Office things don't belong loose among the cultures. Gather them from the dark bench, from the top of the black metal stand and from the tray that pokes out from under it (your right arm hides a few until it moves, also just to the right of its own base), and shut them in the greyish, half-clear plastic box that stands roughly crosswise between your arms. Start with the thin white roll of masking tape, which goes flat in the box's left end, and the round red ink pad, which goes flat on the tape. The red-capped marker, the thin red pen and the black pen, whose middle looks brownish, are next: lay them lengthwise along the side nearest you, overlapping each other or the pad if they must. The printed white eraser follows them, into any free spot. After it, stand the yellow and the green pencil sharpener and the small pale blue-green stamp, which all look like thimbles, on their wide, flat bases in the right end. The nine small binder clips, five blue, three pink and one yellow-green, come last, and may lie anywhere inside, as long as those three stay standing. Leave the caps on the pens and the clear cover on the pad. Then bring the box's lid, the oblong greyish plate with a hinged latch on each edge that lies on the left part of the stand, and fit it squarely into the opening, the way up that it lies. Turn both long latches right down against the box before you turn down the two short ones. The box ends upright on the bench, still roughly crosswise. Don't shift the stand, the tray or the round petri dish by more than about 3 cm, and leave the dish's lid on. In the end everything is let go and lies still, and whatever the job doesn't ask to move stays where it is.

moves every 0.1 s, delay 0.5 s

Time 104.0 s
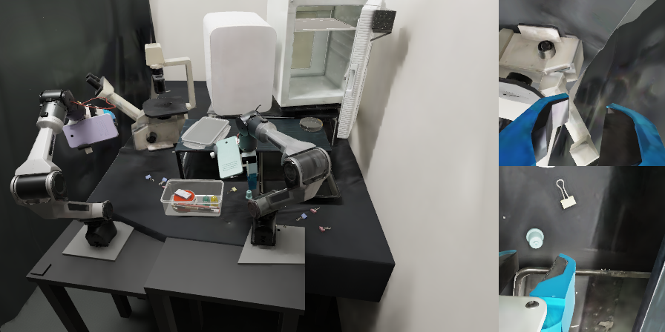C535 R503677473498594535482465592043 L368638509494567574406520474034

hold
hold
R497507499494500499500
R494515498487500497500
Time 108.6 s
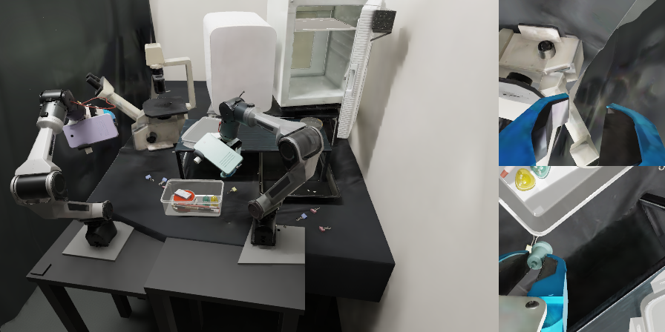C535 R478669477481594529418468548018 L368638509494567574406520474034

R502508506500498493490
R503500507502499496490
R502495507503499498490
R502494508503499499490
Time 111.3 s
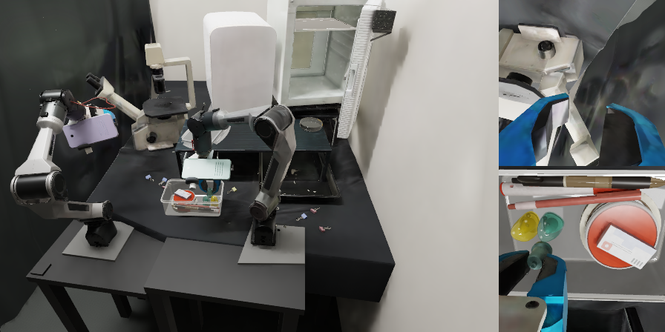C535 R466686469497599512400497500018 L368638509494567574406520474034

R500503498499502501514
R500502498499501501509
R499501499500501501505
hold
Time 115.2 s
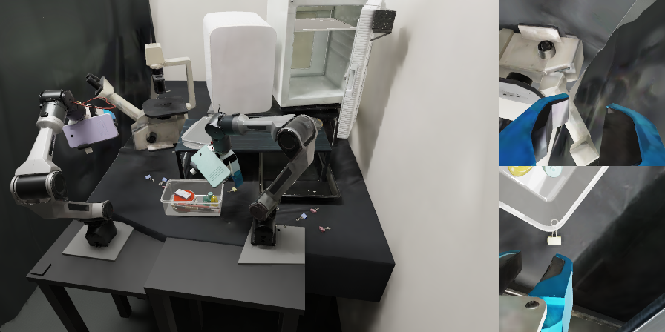C535 R488680477507593535438476575036 L368638509494567574406520474034

R498525498494501501500
R497521498
R498514496
R499509495
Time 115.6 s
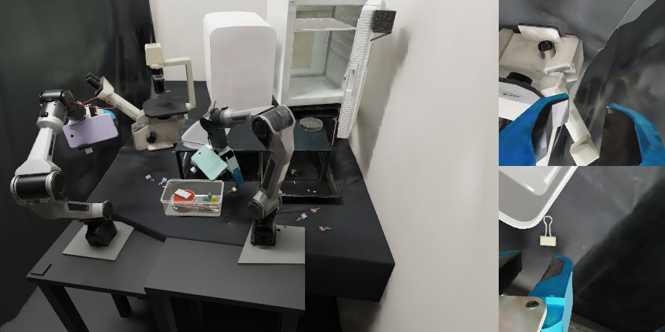C535 R490687483517597519439494579036 L368638509494567574406520474034

R499505496499501501470
R499503496499501501470
R499503495499501501485
R499503496499501501491
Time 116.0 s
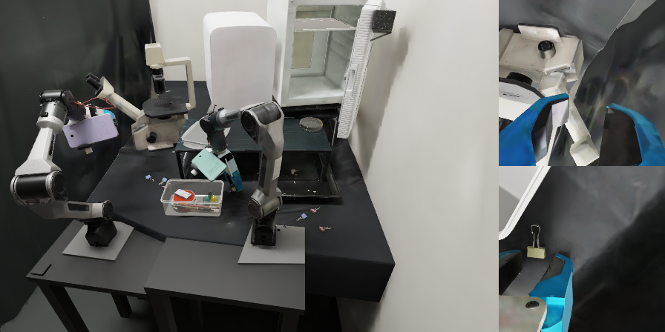C535 R489694485517598513439500580036 L368638509494567574406520474034

R500503496499501501491
R500502496499501500491
R501502496
R501502496
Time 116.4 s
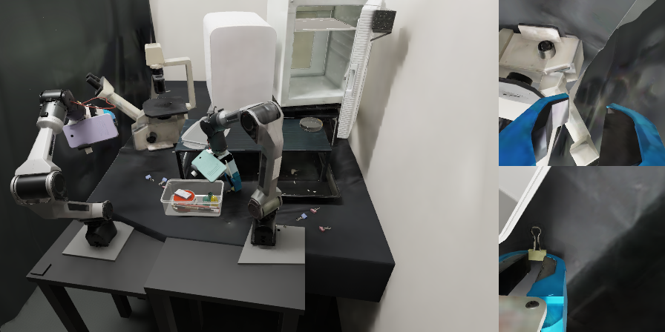C535 R489695484517598513439500579016 L368638509494567574406520474034

R500502497
R500502497
R500502497
R500502497
R500502497
R500502497
R500502497
R500491497
R500480496498501500490
R501470498501498501490
R502462503506494503490
R511459503511484503490
R519459497513476503490
R520462491514467501490
R516464489516460499490
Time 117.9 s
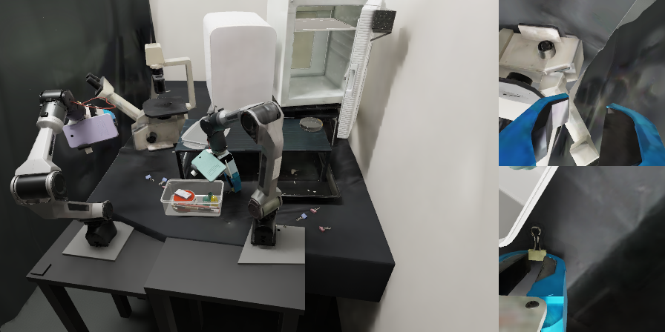C535 R489694483517598511440501580016 L368638509494567574406520474034

R497465490516454499490
R480466492515450499490
R457465491513447499490
R442464489510446499490
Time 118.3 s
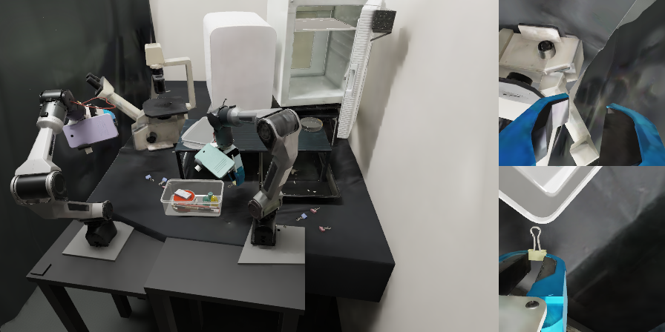C535 R491683480508597521429490570016 L368638509494567574406520474034

R428468484506448497490
R421470483504450496490
R422483481502452492490
R426494479501453489490
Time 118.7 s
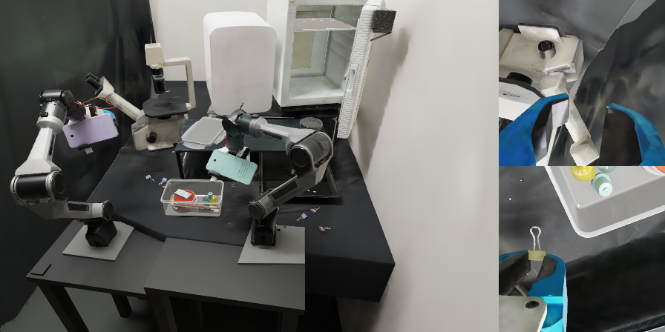C535 R490675475492593535405482526016 L368638509494567574406520474034

R443508483500461487490
R458517487499469486490
R477525495499482489490
R488529501500492493490
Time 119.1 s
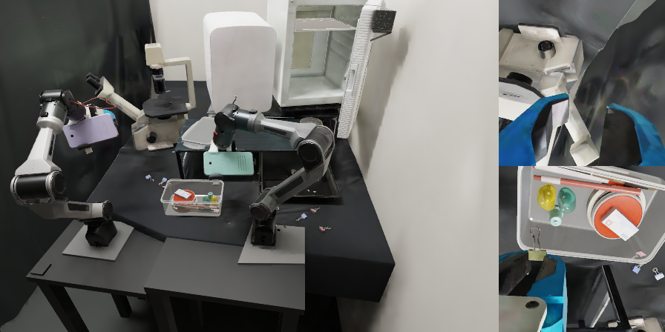C535 R471668470476592531405483475016 L368638509494567574406520474034

R492523505501497498490
R491516505502498501490
R491505506503498502490
R491498506503499502490
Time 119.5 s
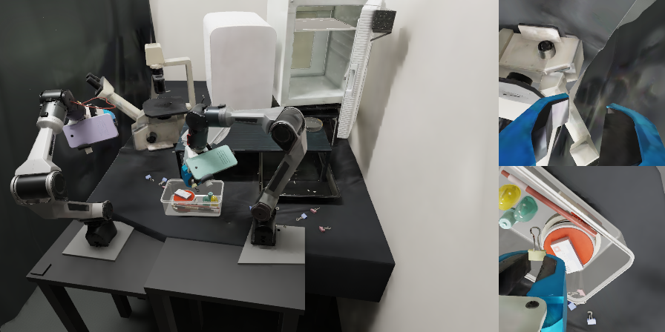C535 R452673463481597516423496436016 L368638509494567574406520474034

R492494506503499502490
R492493506503498502490
R493493506503498502514
R493492506503498502513
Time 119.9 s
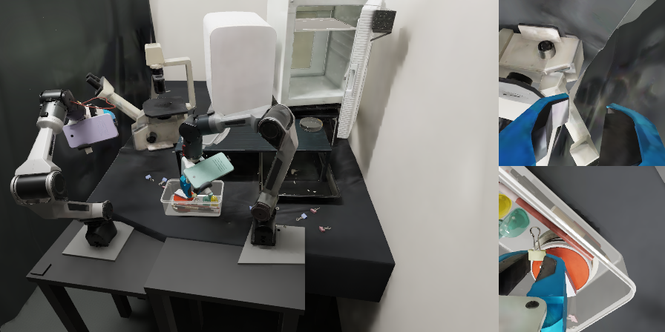C535 R451684462488598513427500432016 L368638509494567574406520474034

R494493506503499502509
R495493505
R495494504
R497496503
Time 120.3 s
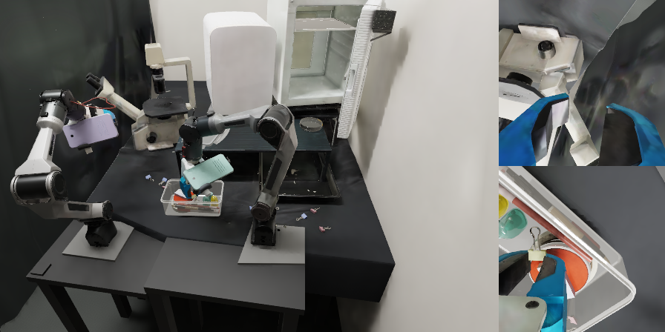C535 R451685462487598513427499432018 L368638509494567574406520474034

R498498501
hold
hold
hold
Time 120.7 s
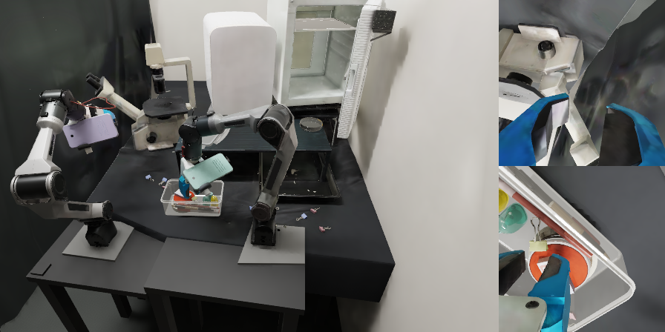C535 R450684462486598514428500431028 L368638509494567574406520474034

R499488500500498499500 L506510498498499496500
R499476499500497499500 L512519496496498492500
R509470503498508503500 L523538490490494484500
R522472505496519506500 L533551486486492478500
R533479510492535511500 L539560482481488475500
R538484514490545513500 L540566479478486474500
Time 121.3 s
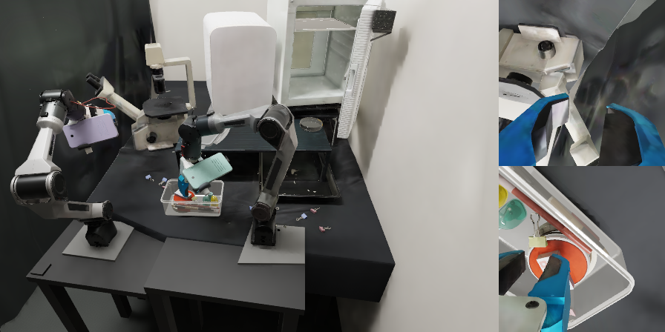C535 R449683463485598515428500431028 L368638509494567574406520474034

R543491514488551514500 L540567477476485476500
R545497512488552513500 L538566477475484478500
R545501509487553513500 L534558478477486483500
R544503507487553513500 L530550480479487486500
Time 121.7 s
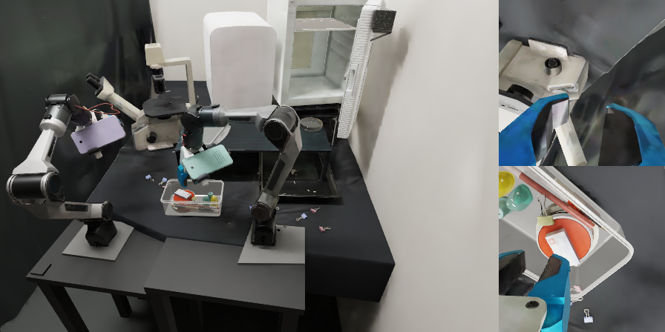C535 R449674465481597517424497435028 L373646507500573569410530468034

R543505504487553513500 L521535485485491491500
R542506502487553513500 L515525489489494494500
R541507500487553513500 L508514492494497497500
R540508499488553513500 L504509494496499499500
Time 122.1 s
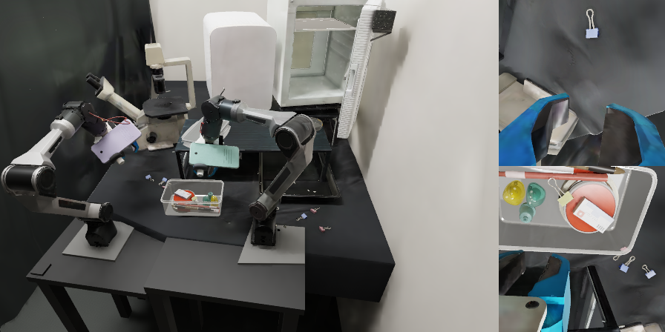C535 R461668472475595521404478483028 L386666502512585551427543446034

R538509497488552513500 L502507495
R537510496488553513500 L502506495
R535511495488553513505 L502505495
R534511493488553513505 L502505495
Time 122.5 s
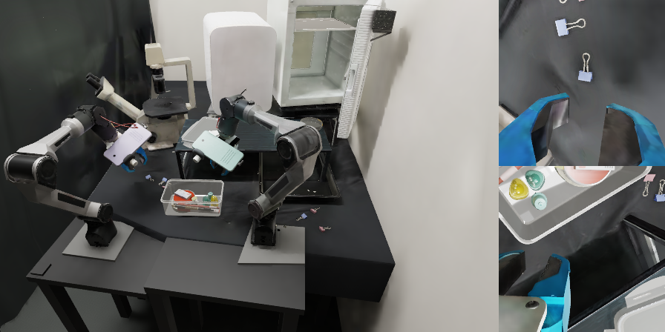C535 R476668477475593527421464549028 L394679497517592536440539430034

R533511492489553514500 L501505495
R532511491490553514500 L500504496
R532512490490553514500 L500503497
R531512490490553514500 L500502498
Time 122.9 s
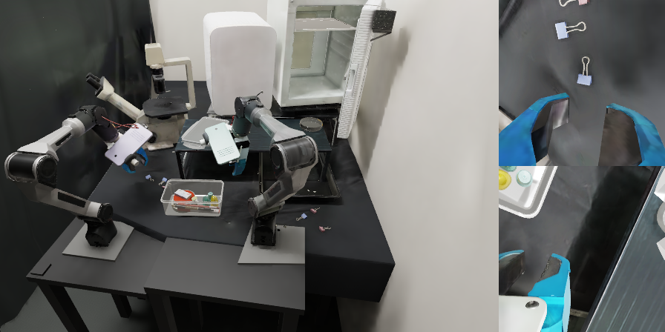C535 R489669480480593532469463588029 L394679497518592535441538429034

R530512489491553514500
R530512489491553514500
R530512488491554514500
R530513488491554513500
